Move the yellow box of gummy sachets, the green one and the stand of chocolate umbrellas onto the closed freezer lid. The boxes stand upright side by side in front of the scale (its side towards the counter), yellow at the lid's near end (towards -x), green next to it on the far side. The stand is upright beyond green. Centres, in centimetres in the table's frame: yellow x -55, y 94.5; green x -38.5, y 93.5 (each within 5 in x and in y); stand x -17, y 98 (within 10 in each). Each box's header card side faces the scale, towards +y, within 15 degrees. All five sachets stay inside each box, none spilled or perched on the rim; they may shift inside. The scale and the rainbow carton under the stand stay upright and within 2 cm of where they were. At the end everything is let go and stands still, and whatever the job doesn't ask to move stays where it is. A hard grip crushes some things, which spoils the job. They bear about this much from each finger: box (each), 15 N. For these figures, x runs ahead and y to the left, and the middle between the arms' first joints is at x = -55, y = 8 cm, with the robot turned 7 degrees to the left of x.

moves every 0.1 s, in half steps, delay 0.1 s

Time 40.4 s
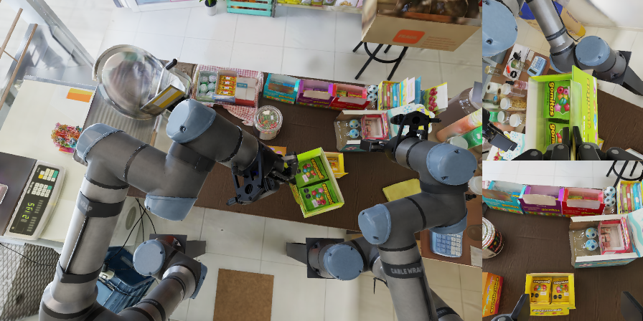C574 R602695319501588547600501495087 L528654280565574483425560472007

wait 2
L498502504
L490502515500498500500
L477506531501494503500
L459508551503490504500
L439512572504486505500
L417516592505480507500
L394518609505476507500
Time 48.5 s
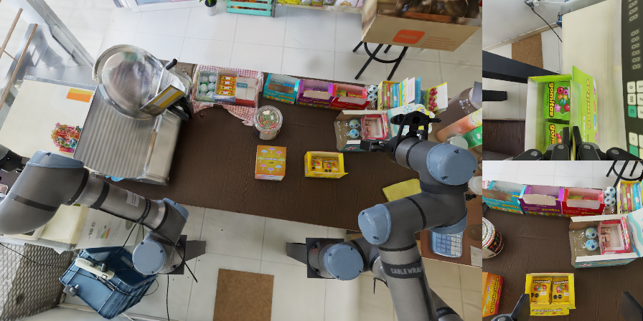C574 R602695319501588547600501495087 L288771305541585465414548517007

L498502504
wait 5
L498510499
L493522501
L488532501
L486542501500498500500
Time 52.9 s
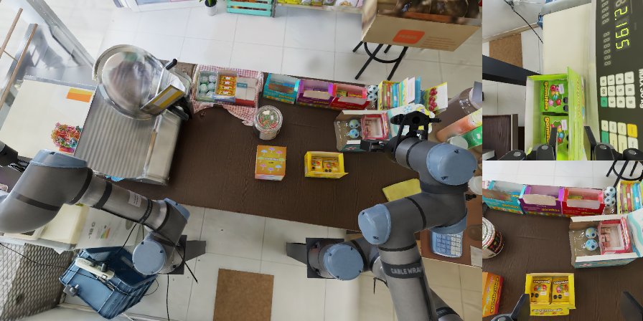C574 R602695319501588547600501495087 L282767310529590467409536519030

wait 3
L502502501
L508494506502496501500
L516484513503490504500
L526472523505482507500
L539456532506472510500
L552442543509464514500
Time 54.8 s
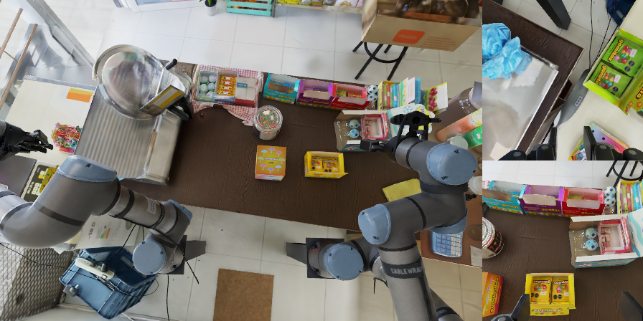C574 R602695319501588547600501495087 L314735333526596502413525458030

L667360573524416490500
L675360568525416484500
L679360564525418479500
L683362556525420475500
L685364548522422471500
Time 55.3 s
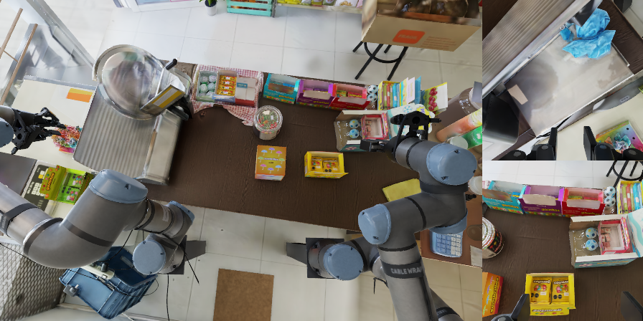C574 R602695319501588547600501495087 L339714344527593525440537429030

L684370541522426467500
L682374533521430464500
L679380525521436461500
L674388518519440460500
L666396511518446458500
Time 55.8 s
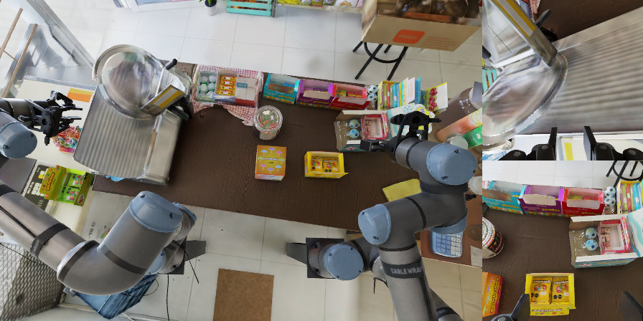C574 R602695319501588547600501495087 L366695349529584546477552418030

L658404505515452458500
L647412501515456458500
L635422497512462461500
L621430494511468463500
L606440493508474468500
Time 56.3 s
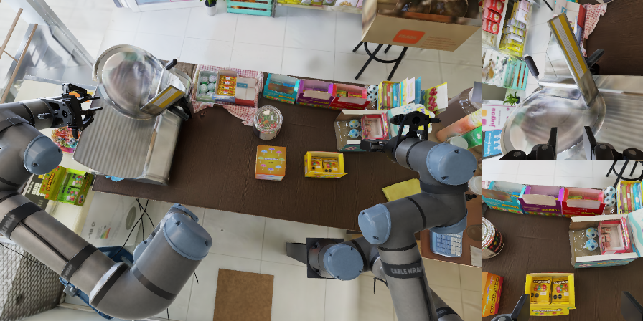C574 R602695319501588547600501495087 L388682350533573559509560421030

L590450493508478472500
L572462493505484478500
L553474494504488484500
L534484495503492490500
L520490497501496494500
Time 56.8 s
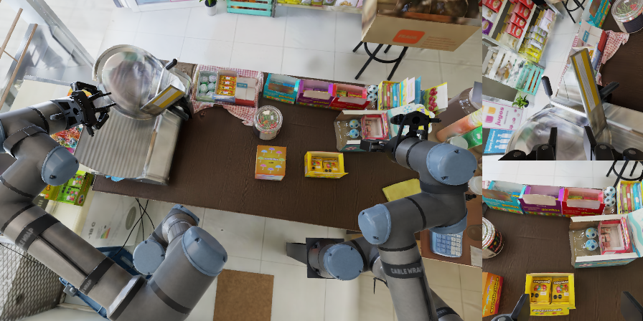C574 R602695319501588547600501495087 L400675349536567565523560424030

L510496498
L504498500
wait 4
L504502502
L511506506498502499500
L522516514494504499500
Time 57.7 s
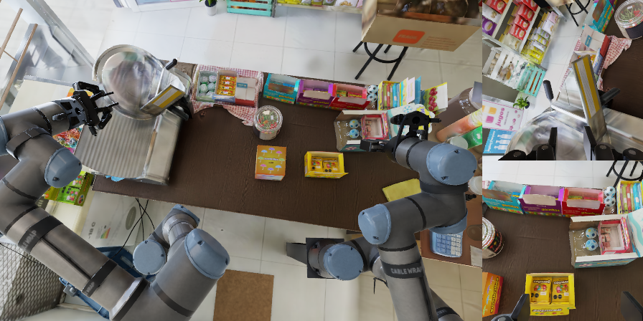C574 R602695319501588547600501495087 L401675349537567565525560424030

L540528523488508498500
L557540533481510497500
L579552544476512499500
L601562554473514499500
L624574561470516502500
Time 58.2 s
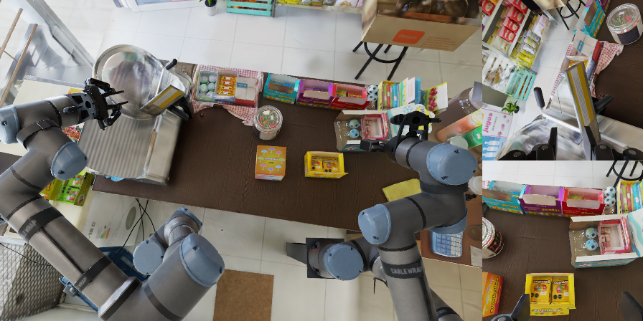C574 R602695319501588547600501495087 L409680353541571557522553418030

L648584567466518505500
L673594571466518509500
L698602571465518511500
L725610567467516514500
L679586550476512512500
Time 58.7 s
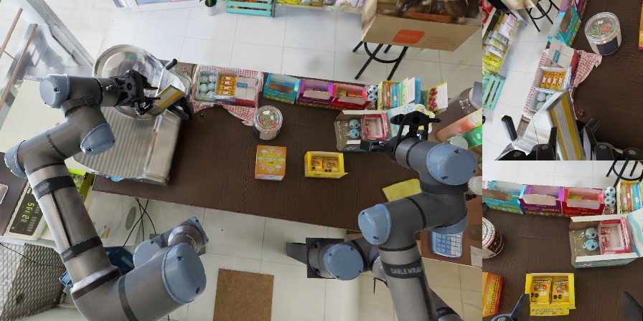C574 R602695319501588547600501495087 L434694364543581540513538408030

L700592541478510516500
L724598531480510516500
L764610518481510519500
L716588511487508516500
L741596494489508517500
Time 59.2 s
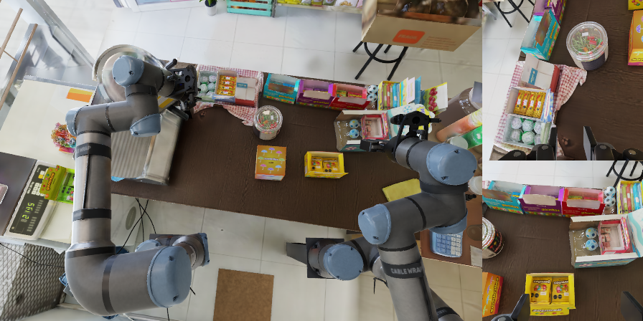C574 R602695319501588547600501495087 L467709369538588527505527404030

L763602474492506519500
L713582475496504516500
L742590454499504515500
L764596430501504514500
L712578438502504513500
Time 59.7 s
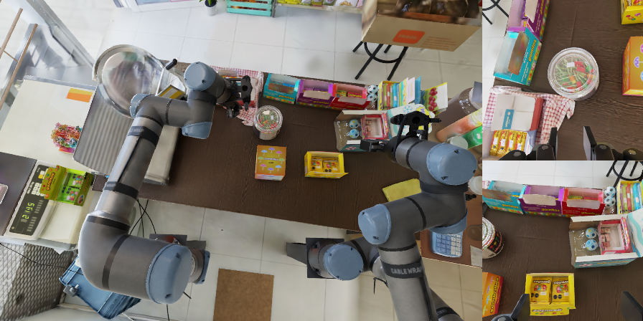C574 R602695319501588547600501495087 L503722365531592523500524403030

L737586413505504512500
L750592388506504510500
L698572404505502507500
L714580378508502506500
L718582358509502505500
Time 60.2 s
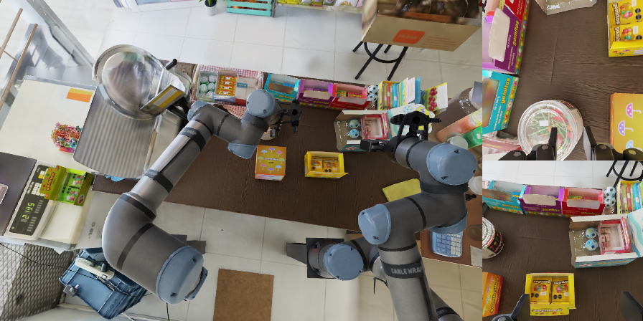C574 R602695319501588547600501495087 L537735351527593525496526404030

L671564383510502503500
L677568363511502501500
L672568351512502499500
L672570338512502499500
L662568332511502497500
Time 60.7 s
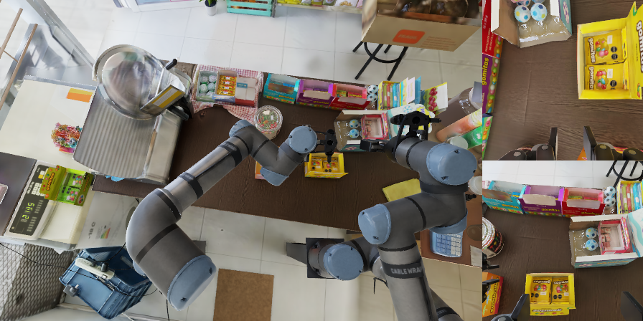C574 R602695319501588547600501495087 L565745330526592529495531405030

L640560343511500497500
L612550367508500498500
L579536402506500497500
L552524437
L529514466
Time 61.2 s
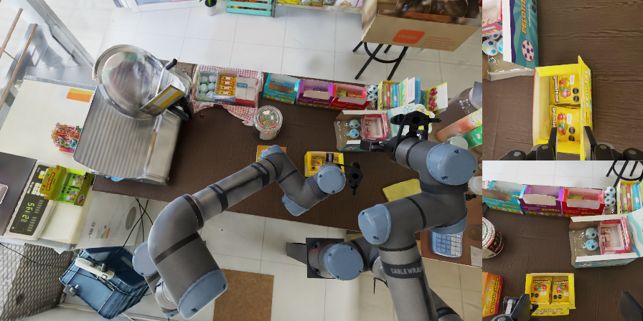C574 R602695319501588547600501495087 L583753310527591533495535407030

L516508483
L508504493
L504502497
hold
hold
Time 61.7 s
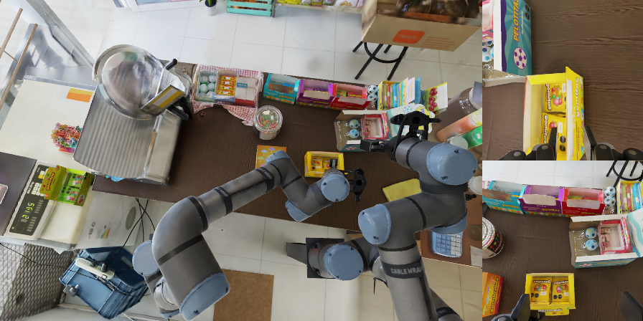C574 R602695319501588547600501495087 L585754307528590533495536407030

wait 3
L500508509
L501520514
L503522515
L506528514
L509534514
L512538516
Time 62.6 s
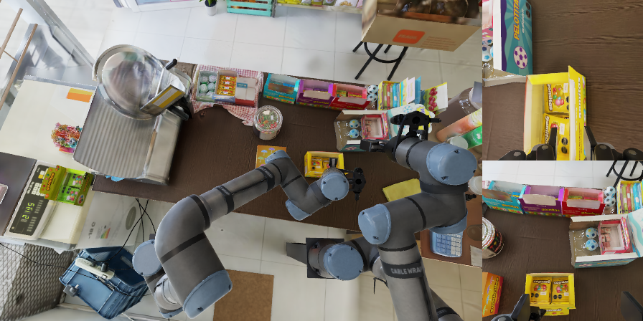C574 R602695319501588547600501495087 L585757309528590534495536407030

L514542516
L514544516
L513540514
L509528509500500500477
L506518506500500500477
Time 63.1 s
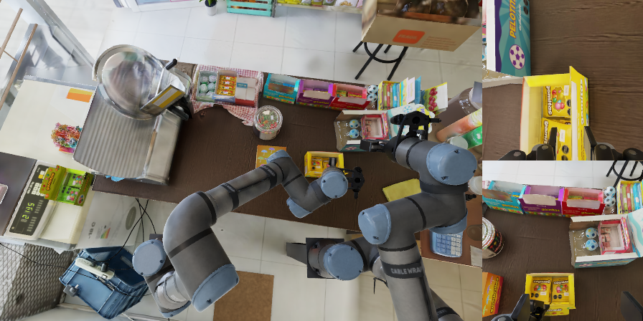C574 R602695319501588547600501495087 L587763312528590534495536407030

L503510504500500500477
L501506503
L499502502500500500490
L500502500
hold
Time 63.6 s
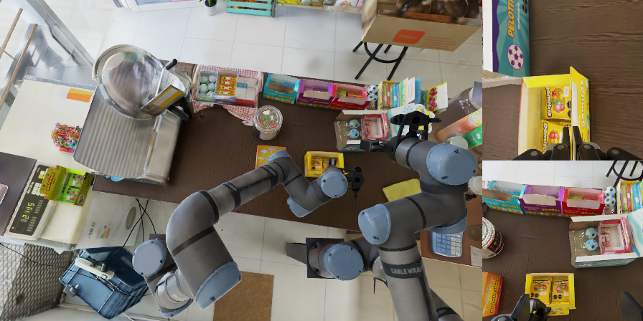C574 R602695319501588547600501495087 L588765312528590534495536407007

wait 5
L499500497512500499500
L499498497525500500500
L499498497537500499500
L499498497547500498500
L499486497537500499500
L499474497526500498500
L500462500516500500500
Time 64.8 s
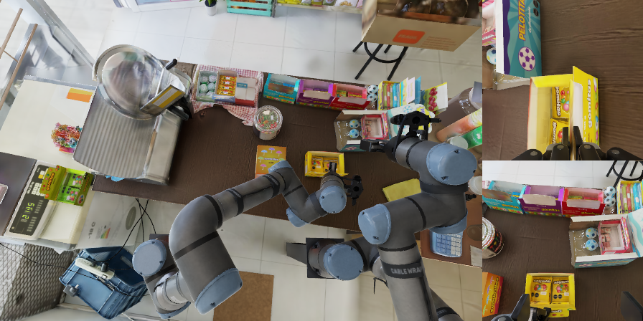C574 R602695319501588547600501495087 L587764312528582550496553415007

L500454500507500499500
L500448500
L502444501
L502442501
L502446501
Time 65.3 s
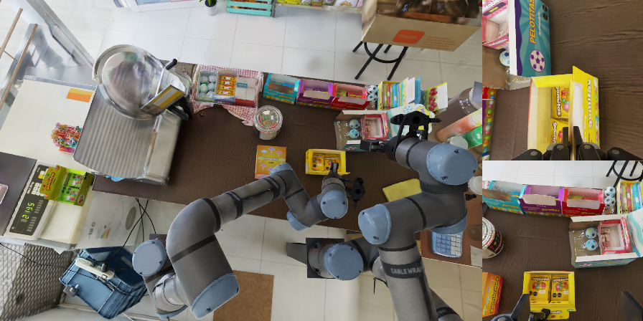C574 R602695319501588547600501495087 L587758312528581552495555417007

L502458501
L502470501
L502480501
L502486501
L502490501
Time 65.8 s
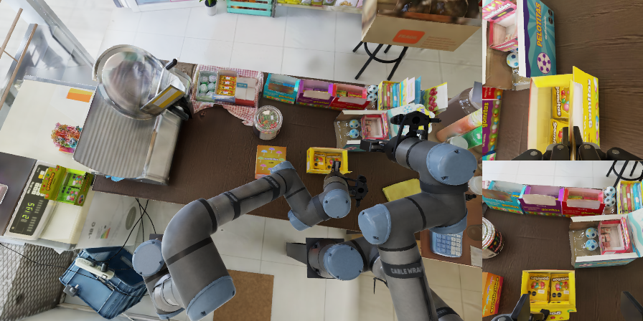C574 R602695319501588547600501495087 L587753312528581552496555417007

L500494500
hold
hold
hold
hold
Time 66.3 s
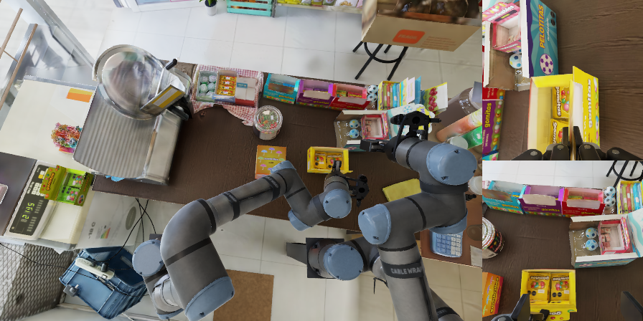C574 R602695319501588547600501495087 L587753312528580552496555417007

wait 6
L495496504
L483480511499504502500
L459456521495510504500
L431422531493518505500
L400392540490524506500
L370364540487532507500
L340344533487538507500
L315328520487544502500
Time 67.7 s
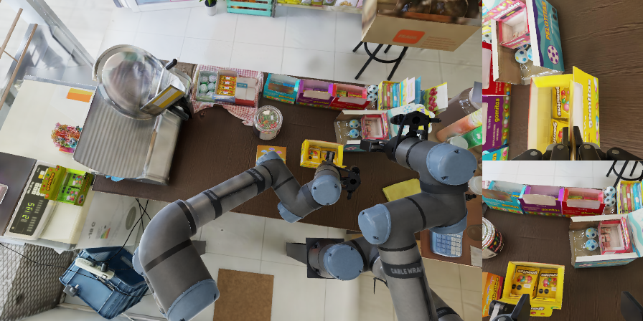C574 R602695319501588547600501495087 L574739317531584545484551415007

L350364509490536502500
L339360492492538498500
L330358471494542494500
L312346450496546491500
L349378451498538490500
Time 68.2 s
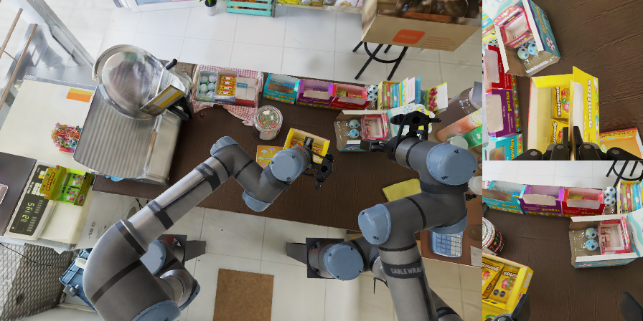C574 R602695319501588547600501495087 L549716317540586533467547418007

L348378433502540488500
L351384414504540484500
L349382392509544480500
L355386376512544477500
L371396368518544475500
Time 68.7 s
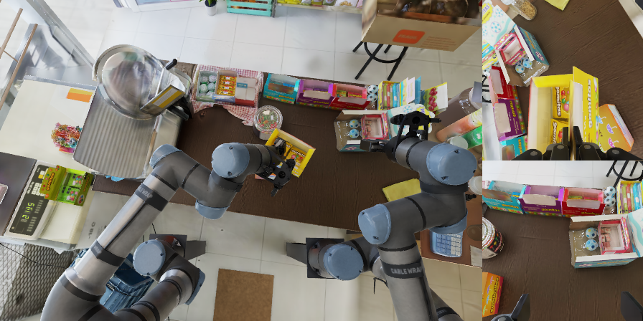C574 R602695319501588547600501495087 L525697305553582524454551428007

L391412368520540475500
L415428375522534476500
L437442389521528477500
L456458409519522481500
L472470433515516485500
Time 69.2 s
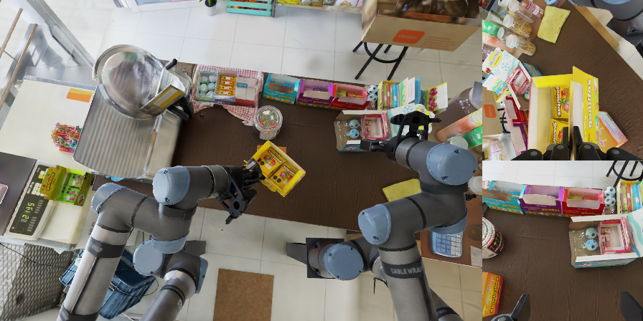C574 R602695319501588547600501495087 L511685287566572521449564443007

L484482458511510492500
L491490475507506495500
L495494488
L497496494
hold
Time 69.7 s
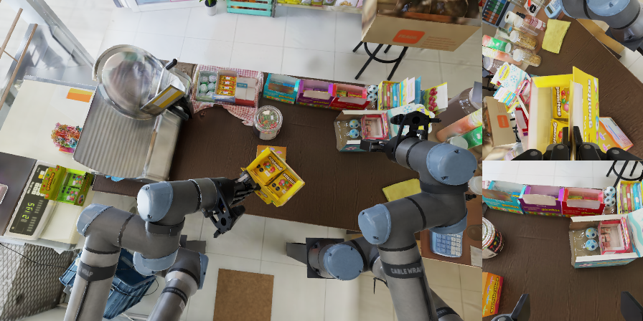C574 R602695319501588547600501495087 L508683282570568521449568448007

hold
hold
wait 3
L498502504
L492502516499498502500
L479504532500494504500
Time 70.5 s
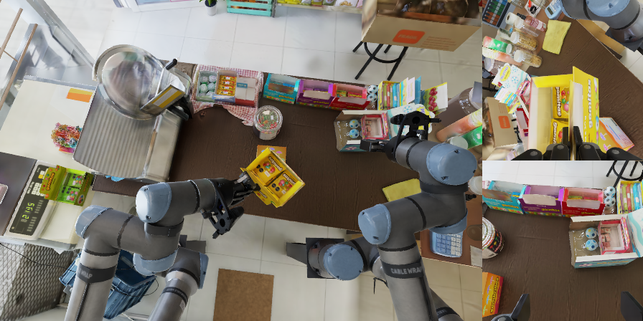C574 R602695319501588547600501495087 L508683282570568521449569448007

L463504553501492507500
L443504574502488510500
L422506592500484513500
L400506608499480515500
L378508619498476517500
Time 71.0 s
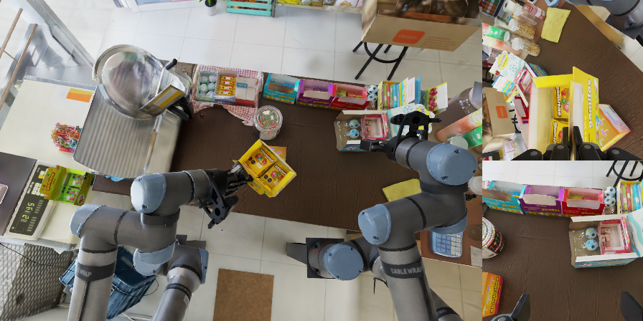C574 R602695319501588547600501495087 L501684291566571525449566445007

L355508624497474519500
L334508625496472520500
L312506620493470521500
L292504609491470520500
L277502596488470518500
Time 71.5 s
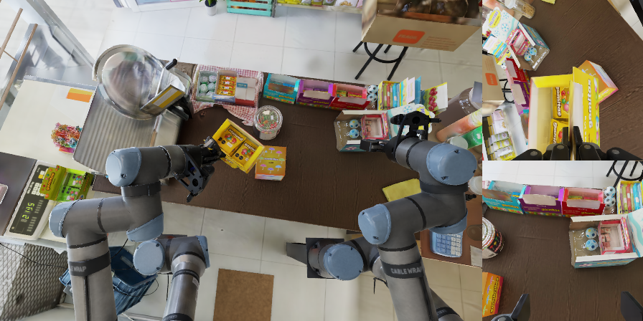C574 R602695319501588547600501495087 L477685310554578532451560437007

L265500576487470516500
L255498556484468512500
L250494532485468508500
L250490510486468506500
L254486485486470501500
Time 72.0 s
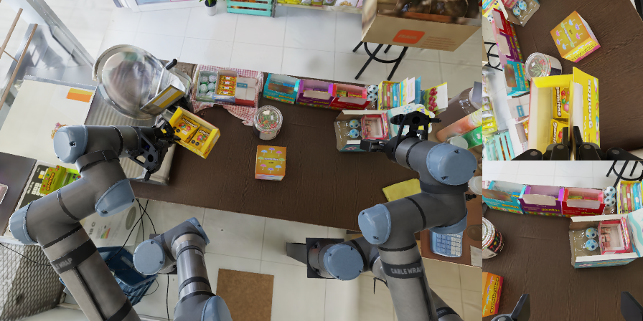C574 R602695319501588547600501495087 L441685320543584534458552425007

L263480465488470498500
L276476444490470493500
L290470427494472490500
L308466414498472487500
L327462404500472487500
